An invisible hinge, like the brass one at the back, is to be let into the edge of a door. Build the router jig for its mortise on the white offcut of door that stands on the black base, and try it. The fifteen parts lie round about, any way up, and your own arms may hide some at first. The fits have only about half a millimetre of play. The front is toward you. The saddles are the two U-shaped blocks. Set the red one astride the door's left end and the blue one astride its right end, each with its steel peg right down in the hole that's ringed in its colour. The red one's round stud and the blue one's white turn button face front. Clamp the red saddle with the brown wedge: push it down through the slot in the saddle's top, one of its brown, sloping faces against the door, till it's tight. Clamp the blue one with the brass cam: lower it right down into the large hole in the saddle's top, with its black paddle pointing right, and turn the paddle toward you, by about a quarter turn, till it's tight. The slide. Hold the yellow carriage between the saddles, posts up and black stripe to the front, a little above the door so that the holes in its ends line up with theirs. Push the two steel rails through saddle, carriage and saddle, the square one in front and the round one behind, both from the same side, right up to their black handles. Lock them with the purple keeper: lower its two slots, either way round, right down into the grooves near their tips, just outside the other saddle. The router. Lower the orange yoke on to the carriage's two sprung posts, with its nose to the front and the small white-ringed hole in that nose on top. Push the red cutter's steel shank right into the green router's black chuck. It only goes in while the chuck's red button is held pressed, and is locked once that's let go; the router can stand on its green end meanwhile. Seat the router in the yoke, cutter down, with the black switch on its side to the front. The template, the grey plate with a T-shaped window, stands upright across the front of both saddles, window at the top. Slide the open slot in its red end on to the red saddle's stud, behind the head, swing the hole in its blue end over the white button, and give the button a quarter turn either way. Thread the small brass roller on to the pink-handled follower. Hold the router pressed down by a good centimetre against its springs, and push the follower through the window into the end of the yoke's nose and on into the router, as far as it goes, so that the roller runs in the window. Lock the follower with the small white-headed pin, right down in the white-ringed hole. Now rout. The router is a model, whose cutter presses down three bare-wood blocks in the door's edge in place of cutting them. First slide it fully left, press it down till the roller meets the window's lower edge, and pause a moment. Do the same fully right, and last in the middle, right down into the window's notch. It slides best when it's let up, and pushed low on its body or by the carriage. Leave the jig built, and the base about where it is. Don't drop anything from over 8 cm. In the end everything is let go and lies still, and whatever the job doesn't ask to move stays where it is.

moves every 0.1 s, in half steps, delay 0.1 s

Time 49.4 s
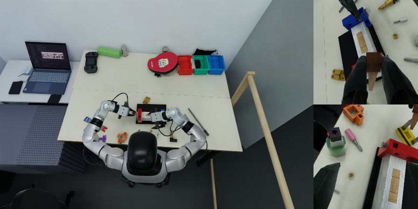C562 R496745352426567497475476594081e562721318 L476738361583555503475542413015e422719317

R496494498 L520484509477488481490
R498496498 L518484509477490481490
R498496498 L518484509475488477490
L516486507481492481490
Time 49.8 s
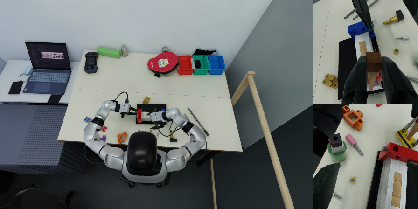C562 R495744352424565497477478595081e562721318 L480737362589545501487529405015e424720318

L512490503479492481490
L512490503475490477490
L510496504475490477490
L506498504481492481490
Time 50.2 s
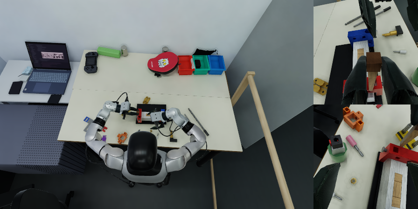C562 R495744352424565496477478595081e562721318 L482737362593537500494517402015e425722319

L504500504485494485490
L502496504491496488490
L502492504496498492490
L502488502
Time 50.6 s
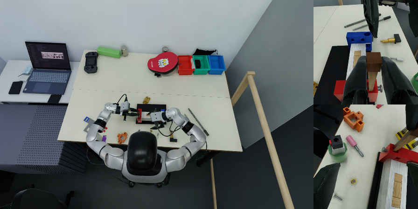C562 R495744352424565496477478595081e562721318 L482739362596528500499505400015e425724318

L502488502
L502490502
L502490502
L502490502
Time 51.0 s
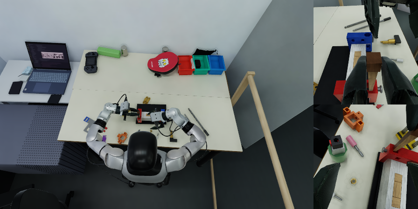C562 R495744352424565496477478595081e562721318 L482739362596527501499505400015e425724318

L502492502
L502494502
hold
hold
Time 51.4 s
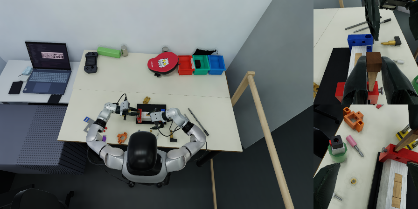C562 R495744352424565496477478595081e562721318 L483737363596527501499505400015e425724318

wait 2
L506502500500500510490
L512506497503498520490
L512510495501500524490
L506514496499500518490
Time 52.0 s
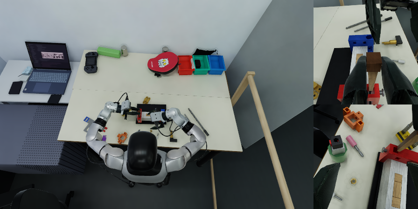C562 R495744352424565496477478595081e562721318 L484736363595532501499507400015e425723319

L500512498498500510490
L498510498
L496508500
L496508500
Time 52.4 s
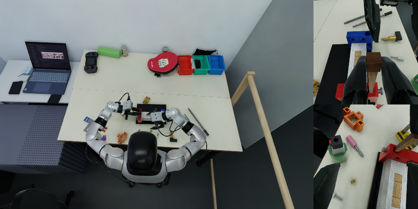C562 R495744352424565496477478595081e562721318 L485737362593536501499506400015e425722319

L496508500
L498504500
hold
hold
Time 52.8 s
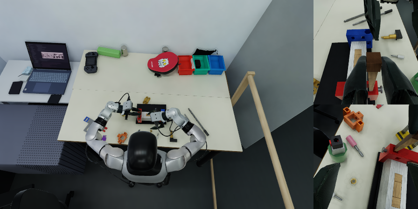C562 R495744352424565496477478595081e562721318 L485738362593537501499506400015e425722319

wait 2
L500504500
L500506500502498502490
L500506500
L502508500
L502506500
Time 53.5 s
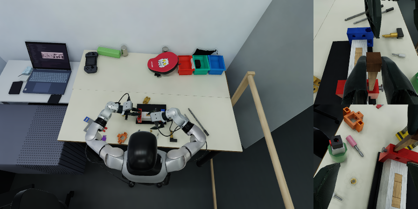C562 R495744352424565496477478595081e562721318 L484739363592538502500507400015e425722319

L502506500
L504504500
L504504500
L504504498500500498490
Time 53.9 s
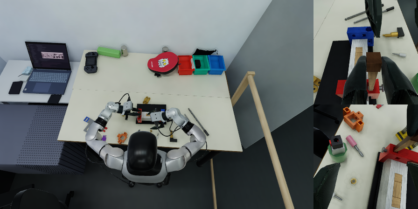C562 R495744352424565496477478595081e562721318 L485739363592539502500507400016e425722319

L502504498500500496490
L500506498500502490490
L496508500497500486490
L492506502499500484490
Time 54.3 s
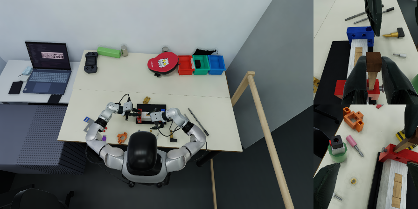C562 R495744352424565496477478595081e562721318 L485740363593537503500507400016e425723319

L492506500499500484490
L492510500499500486490
L494512500497500488490
L496510500498500490490
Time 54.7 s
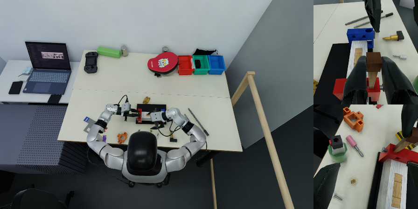C562 R495744352424565496477478595081e562721318 L483742363596529502500507400016e426726318

L498510502500500494490
L498512502
L500510500
L500514498
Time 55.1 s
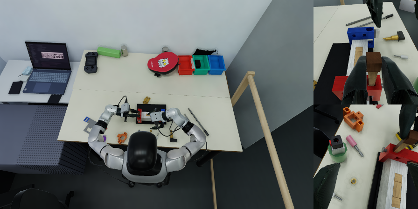C562 R495744352424565496477478595081e562721318 L483744363596526502500507400016e427728318

L500516498500500498490
L500514500
L500514500
L502516500
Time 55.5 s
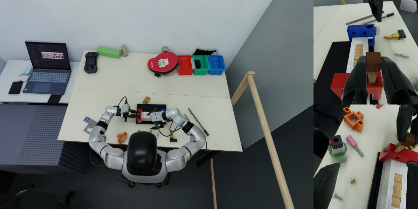C562 R495744352424565496477478595081e562721318 L482746363597526502501508400016e427729318

L502516500
L502518500
L502520500
L500518500
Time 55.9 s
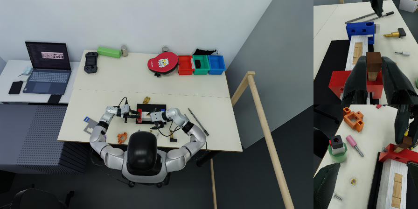C562 R495744352424565496477478595081e562721318 L482748363597525502500507400016e428730318

L500518500
L500518502
L500518502
L500512502
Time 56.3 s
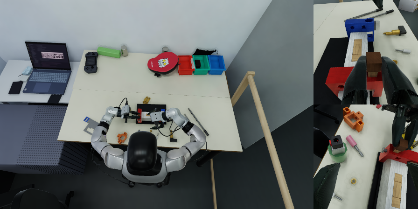C562 R495744352424565496477478595081e562721318 L482751363597525501499507400016e429731319

L500508502
L502506502
L502504502
L502504502
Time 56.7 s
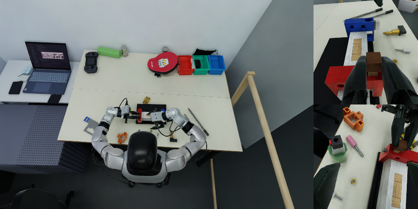C562 R495744352424565496477478595081e562721318 L482751363597525501499507400016e430732319

L502504502
L502504502
L500500500500500500490
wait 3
L498508500498502502490
L496516498496504504490
L496518498496506506490
L496520496496506508490
L496522496494504508490
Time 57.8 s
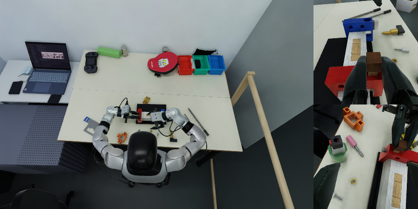C562 R495744352424565496477478595081e562721318 L482751363597525498496507400015e431732320

L496522494494500506490
L496524496494490506490
L496526496494482508490
L496526494492484508490
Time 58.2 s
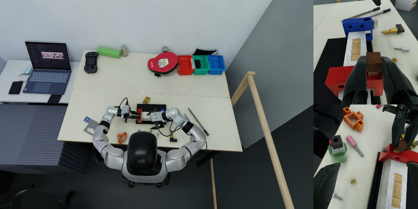C562 R495744352424565496477478595081e562721318 L482751363597526499497508400015e431731320

L496524494492490508490
L494526494490496508490
L494528494490498506490
L492532492488504509490
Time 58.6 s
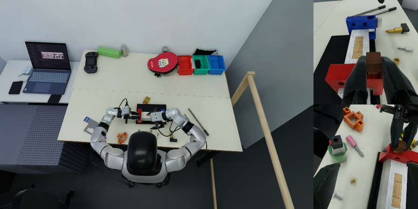C562 R495744352424565496477478595081e562721318 L482752364596527504502508400015e429731318

L491536488488510511490
L491542488487506513490
L489546488489500515490
L489548486487498517490
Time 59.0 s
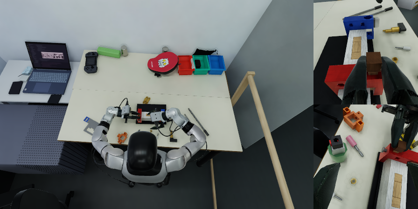C562 R495744352424565496477478595081e562721318 L482752363596527500497508400015e430731319

L489548486487498517490
L489548488487498515490
L489546488487498515490
L489546488485498513490
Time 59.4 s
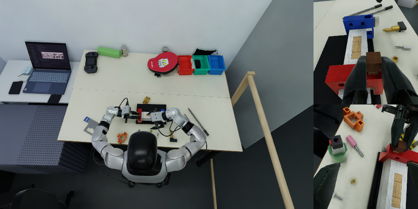C562 R495744352424565496477478595081e562721318 L482752363596528500497509400015e430731319

L489546488485496513490
L489546488485496513490
L489546486485496513490
L489546488485496513490
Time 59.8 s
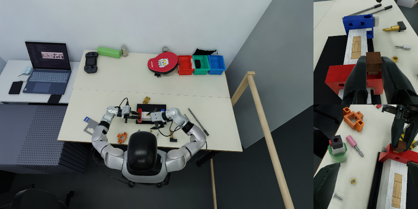C562 R495744352424565496477478595081e562721318 L482752363596528499497509400015e430731320

L489546488485496513490
L489546486485496513490
L492534490488496509490
L496520494492496502490
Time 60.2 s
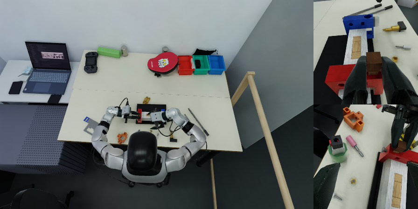C562 R495744352424565496477478595081e562721318 L482752363596528500497509400015e430731319

L498508498494496496490
L500496500496496492490
L500500500496498494490
L500504498496498496490
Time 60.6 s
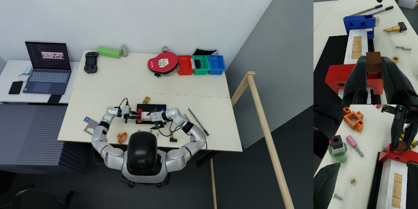C562 R495744352424565496477478595081e562721318 L482752363596527500498509400015e430731319

L498504500
L498504500
L498504500
L498504500
L498504500
L498504500
L500502500498498500514
L500500500500500500509
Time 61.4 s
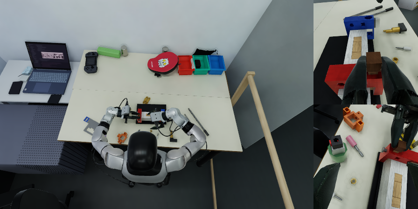C562 R495744352424565496477478595081e562721318 L482752364596526501498508400016e430732319

L500500500500500500506
L502498496
L502498496
L502498496
L502496496
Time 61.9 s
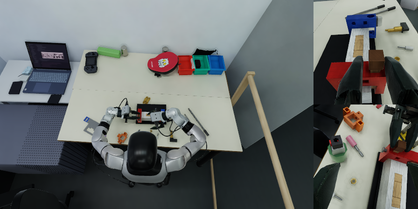C562 R495744352424565496477478595081e562721318 L482752364596527502500508400024e430732319

L502498496
hold
hold
hold
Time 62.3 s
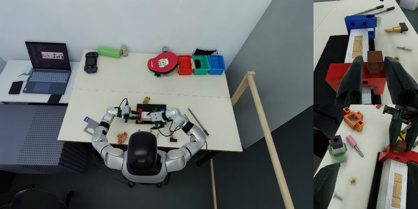C562 R495744352424565496477478595081e563721318 L482752364596527502499508400024e430732319

hold
R518500493498504502500 L482484501500500500540
R535500486494506504500 L464472500500500500540
R555500476490508508500 L462468500508496502540
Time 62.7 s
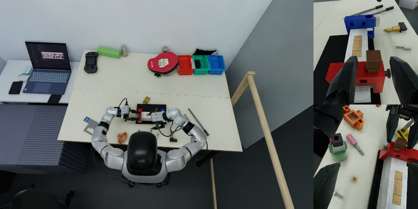C562 R496744352424565497478478595081e563721318 L482752364596527501499508400037e430731319

R563496469488508511500 L472472501518492501526
R551494474490506508500 L484480499518492501513
R549496474490504510500 L498488500522492503500
R557506473488506511500 L504494500526492505500
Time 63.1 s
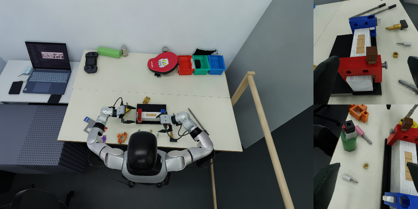C562 R508746348422563498486484598081e570720308 L476748363596528506501515401080e425729316

R565512473488510509500 L508498498530492505500
R561518475490508510500 L504498500520494503500
R559528477490508510500 L502496502510496502500
R559532479490508510500 L498498504
